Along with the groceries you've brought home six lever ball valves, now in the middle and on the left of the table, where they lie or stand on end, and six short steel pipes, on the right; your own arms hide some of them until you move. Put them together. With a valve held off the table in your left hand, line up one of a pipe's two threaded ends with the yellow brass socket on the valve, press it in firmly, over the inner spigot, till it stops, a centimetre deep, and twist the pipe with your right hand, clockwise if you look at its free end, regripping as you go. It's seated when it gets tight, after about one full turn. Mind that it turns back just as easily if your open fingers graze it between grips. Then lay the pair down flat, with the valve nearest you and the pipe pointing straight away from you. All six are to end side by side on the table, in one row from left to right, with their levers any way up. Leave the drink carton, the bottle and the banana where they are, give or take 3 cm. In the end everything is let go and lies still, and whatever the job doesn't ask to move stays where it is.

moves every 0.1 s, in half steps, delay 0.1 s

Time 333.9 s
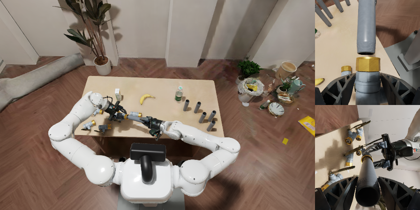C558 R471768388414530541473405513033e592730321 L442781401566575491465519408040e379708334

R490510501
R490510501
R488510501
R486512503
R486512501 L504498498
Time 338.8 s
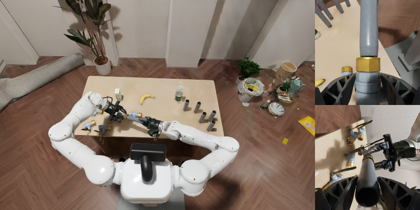C558 R470768387415534541470406514033e592730322 L442781401566574491464520409040e379708334

R496502504
R496502504
R496502504
R492504507
R488504507
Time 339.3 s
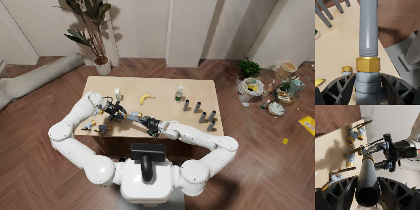C558 R469768388415533541470406514033e591731324 L442781401566574491464520409040e379708334

R490504505
R488506507
R486506507 L504498498
R490506507 L504498498
R494504504 L506496498
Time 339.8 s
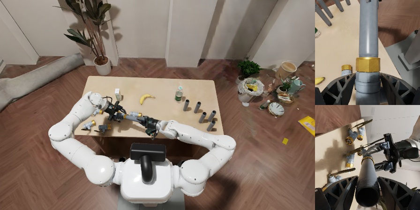C558 R466769389415534541470406514033e589732325 L441781401565575491465520408040e379708334

R498502502 L508496497
L508496497
L510496497
L510496497
L510496497
L510494497
L510494497
L510496497
L510496497
L510494497
L510494497
L510496497
R500500502 L510496497
R504500500 L510494497
R502500500465514517490 L510494497
R502502502428530534490 L508496497
R500502502419534538490 L506496498
